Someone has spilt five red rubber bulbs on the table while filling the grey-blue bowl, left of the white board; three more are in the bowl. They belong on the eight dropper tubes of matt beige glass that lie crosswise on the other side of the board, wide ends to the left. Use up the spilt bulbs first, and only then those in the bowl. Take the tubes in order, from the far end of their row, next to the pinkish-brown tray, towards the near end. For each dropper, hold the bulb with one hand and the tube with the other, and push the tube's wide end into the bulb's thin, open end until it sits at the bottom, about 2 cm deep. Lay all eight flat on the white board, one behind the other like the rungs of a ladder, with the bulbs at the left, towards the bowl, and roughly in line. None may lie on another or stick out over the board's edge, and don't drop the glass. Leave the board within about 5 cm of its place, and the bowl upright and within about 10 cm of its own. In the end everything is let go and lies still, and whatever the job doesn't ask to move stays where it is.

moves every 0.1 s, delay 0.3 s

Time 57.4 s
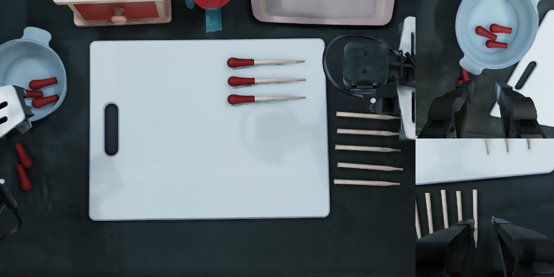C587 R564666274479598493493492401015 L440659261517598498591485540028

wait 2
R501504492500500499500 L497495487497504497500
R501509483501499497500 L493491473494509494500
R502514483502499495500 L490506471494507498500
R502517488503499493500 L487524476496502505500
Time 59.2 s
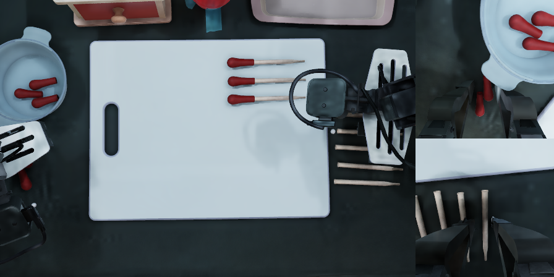C587 R565678269499600500492500400015 L434678254497600498592504540028

L503498498500501500489
L503498498
R502500500 L502498498
R502500500 L502499499
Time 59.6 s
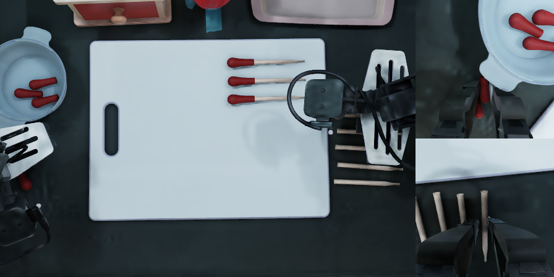C587 R564679269499600500492500400006 L434679253495600499591505540010

R502500501500499500507 L502499499
hold
hold
hold
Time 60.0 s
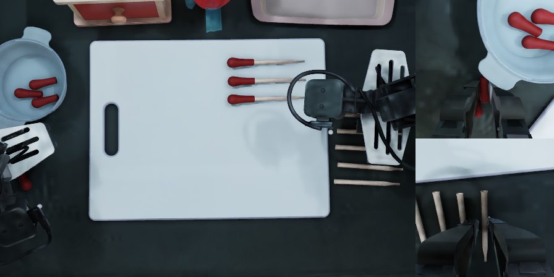C587 R565679269500600500492500400006 L435678253495600499591505540009

hold
hold
hold
hold
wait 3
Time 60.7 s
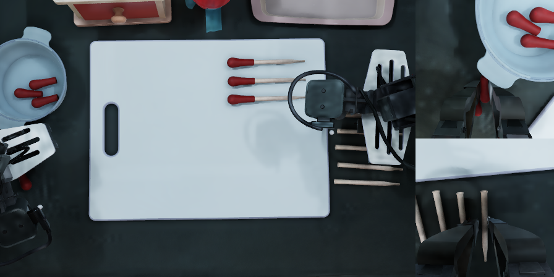C587 R565679269500600500493500400006 L435678253495600499592505540009

R499492500499501504490 L501487500497497494491
R499483499498501509494 L503474500493494488491
R492472497496506516495 L511458498487479480492
R485466495495510521495 L517450497482465477493
R474464490493516521495 L524449497477457479493
R465465486491519520495 L528452497475455483493
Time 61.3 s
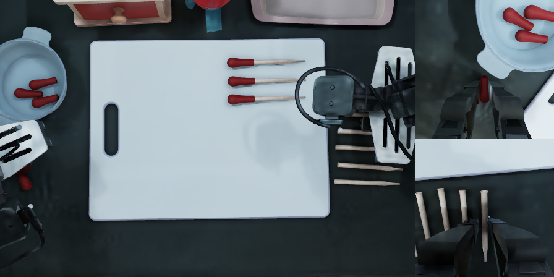C587 R564673269490599497490496401005 L437670252510599492588495548008

R457467484489523517495 L531457500473453488493
R450466483487524517495 L535458501472453490493
R448468482485526515495 L540461505471453493493
R447470482483526513495 L543463508470454494493
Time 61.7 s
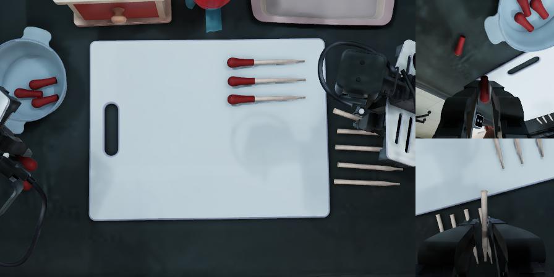C587 R556663266468595493472483406005 L445655251537591480553496585008

R446473483482526511495 L544471514470453497493
R445474484481526510495 L546477518470453499493
R444476485481525510495 L547486523470454501493
R443476486481523510495 L547491528470455501493
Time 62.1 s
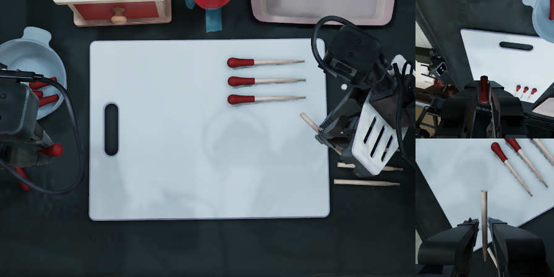C587 R540653260451586489446460426005 L458642253557579479496528596008

R443478490482521509495 L549498533469455502493
R442479494482520508495 L550502535469455502493
R448484505486518507495 L552507536471457502493
R455488514490516506495 L555508535473460501493
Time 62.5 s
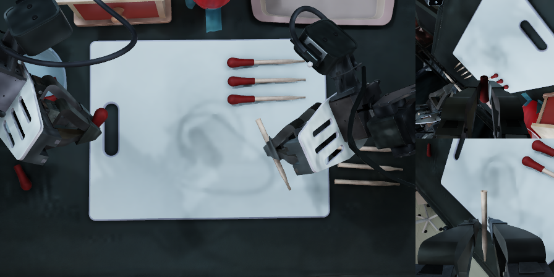C587 R522646255439578487431439460005 L474638261567573487447559560008

R465492517495510504495 L548505523482474499493
R473494516498506503495 L541501512491487498493
R483494510500503502495 L525498505497496498493
R489495504 L512496502
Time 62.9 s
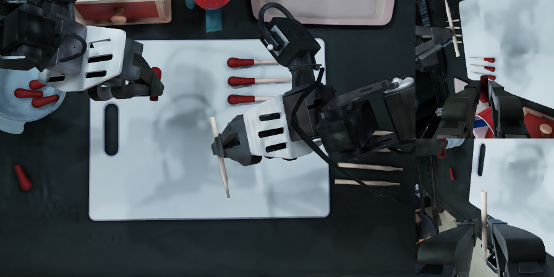C587 R506643255432572488429431486005 L491641273569572497428569501007

R493495501 L504496503
R494495501 L503495503
R494494501 L502496503
R495494501 L502496503
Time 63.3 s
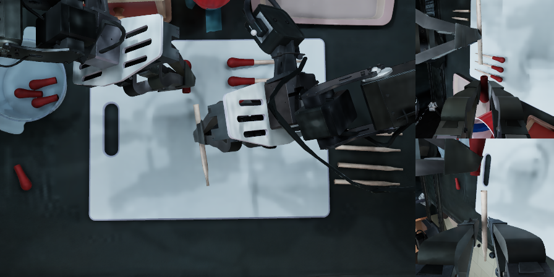C587 R502642258431572490429430490005 L499642275570572497428569493007

R496495501 L502497503
R497498500 L501497501
L501498501
L501498500
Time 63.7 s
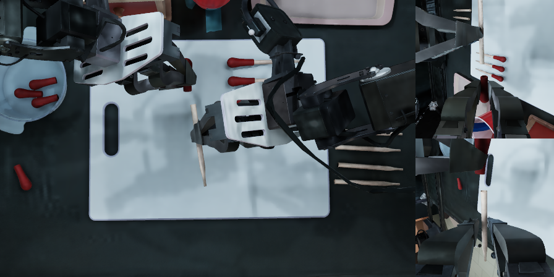C587 R501641258430571490430430490005 L499642275570571498429570493007

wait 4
R500500502 L499500500
R500500503500501500495
R499500509500502500495
R498500514500503500495
R498500517500504500495
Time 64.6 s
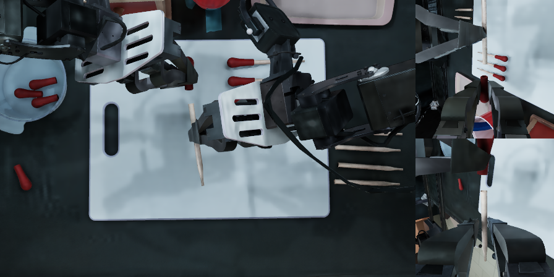C587 R501641259430571491430429490005 L499641275571571498429570493007

R498500516500503500495
R499500515500503500495 L498501496
R499501518501504499495 L498501491500502501493
R500501520501505499495 L498501484499503501493
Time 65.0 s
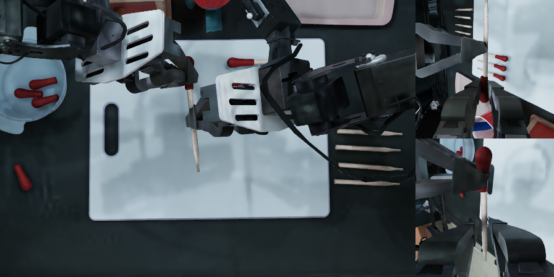C587 R500641263430571493429429493005 L500641276571571498429570493007

R500501524501506499495 L497501479499505501493
R500502527501506499495 L497502475499506501493
R500502531501507499495 L497501470499507501493
R500501532501507499495 L497501471499506501493
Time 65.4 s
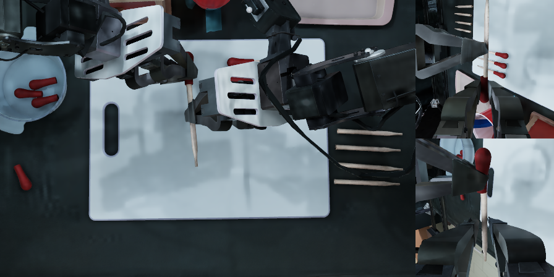C587 R500641264430571494429430494005 L499641277571571499429570493007

R500502533501508499495 L497502471499506501493
R500502528501506499495 L497501475498505501493
R501502522502504499495 L498501478498504501493
R500502515501503499495 L499500484498502500493
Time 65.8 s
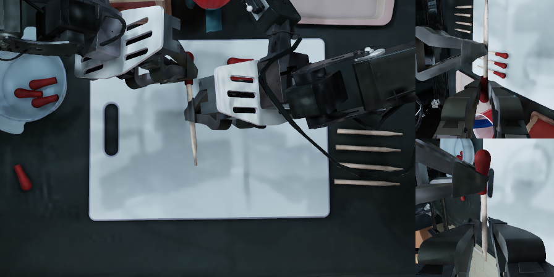C587 R499641265430571494429430495005 L499641277571571499429570494007

R500501504501500500495 L500500493499500500493
R501501501 L500501494
R501502502 L500500494
R501502501 L500500493
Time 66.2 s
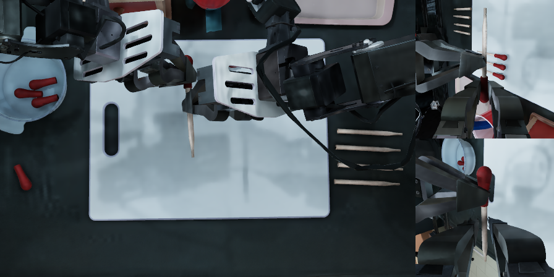C587 R499641267429571496429429496005 L499641276570571498429570494007

R501502501 L500500494
R501502501 L500500494
R501502501 L500500494
R501502501 L500500494
R501502501 L500500494
L500501494
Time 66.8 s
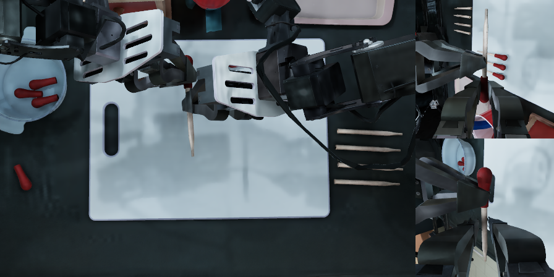C587 R499641267429571496429429496005 L499641276570571499429570493007

R501502501 L500500495
R501501502 L500500496
R501501502 L500500498
R501501502 L500500498
R501500502
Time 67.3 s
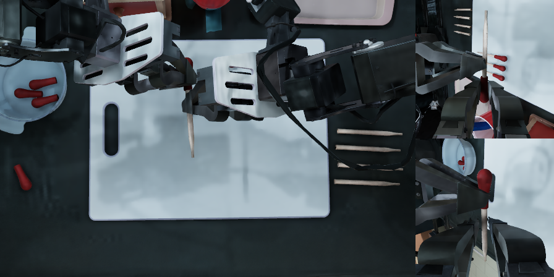C587 R499641267429571496430429496005 L499641275570571498429570493007

R501501501
R501501502
R501500502
R501501502
R501501502
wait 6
R500500500 L499501500500501500518
R500500498 L500501500500501500518
R510508499504495497495 L490492501501501498512
R518516499509490493495 L481483502502501497500
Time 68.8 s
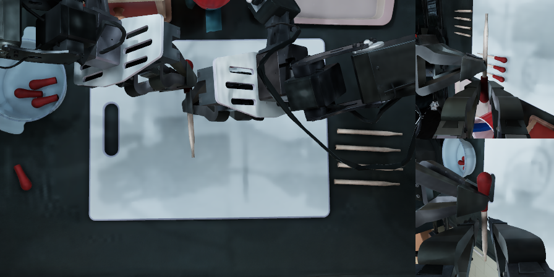C587 R499641267429571496430429495005 L499641274570571498429570493009

R527521497519478488495 L461480500514514498500
R532521490526466485495 L446484501525525501500
R533520487528458483495 L441494500532534503500
R532519485526456482495 L442504499533537505500
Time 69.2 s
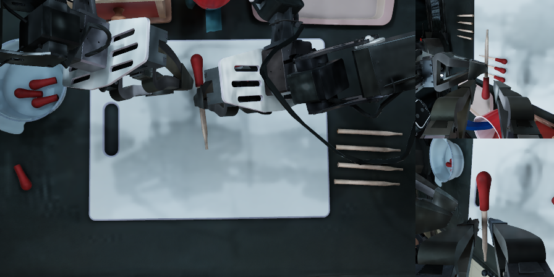C587 R504647270435576498425436483005 L495637272572569496431572499023

R530520483522454482495 L445510497533540507500
R528521484519453481495 L448513496532540508500
R526527485515454479495 L451515496531541508500
R522528485511455479495 L454516496530542508500
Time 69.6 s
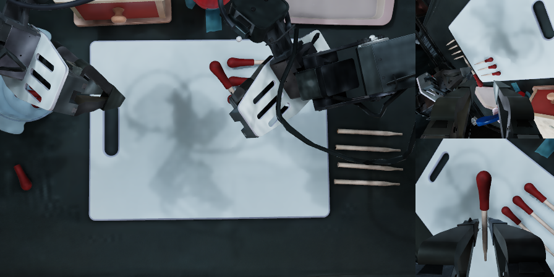C587 R516655272454589500437468429005 L475634269567574492441559555023

R513526486506464482495 L456518496528544508500
R506523487503473486495 L456520496527544509500
R500518488501485491495 L457520496525545509500
R496515489500493494495 L457522494524546509500
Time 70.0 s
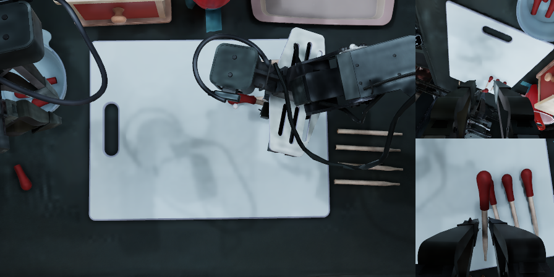C587 R527666271479598500483497401005 L458638264555583489482525595023

R494510490499496497495 L458524493521546511500
R494508489499497498495 L459526492520546512500
R494506490 L466532491519544518500
R494504489 L473537489520542523500
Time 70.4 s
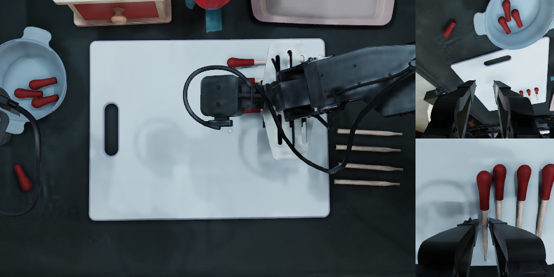C587 R529673271492600501501501400005 L443644260539591487541496591023

R493502489499498501495 L491535492516525522500
R493502490 L508528493511509518500
R494501490 L512516498506500510500
R493499490 L508507502503498505500
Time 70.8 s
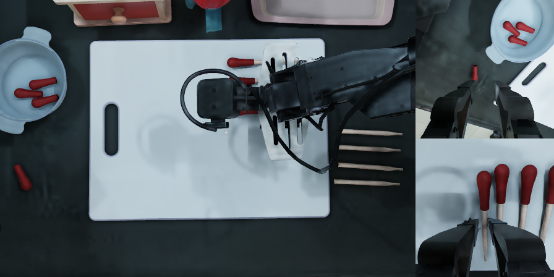C587 R529676271495600501501501400005 L432654255512599493585493553023

R494499490 L504502504501498502500
R494499490 L503501504
R494499489 L503500504
R495499491 L503501504
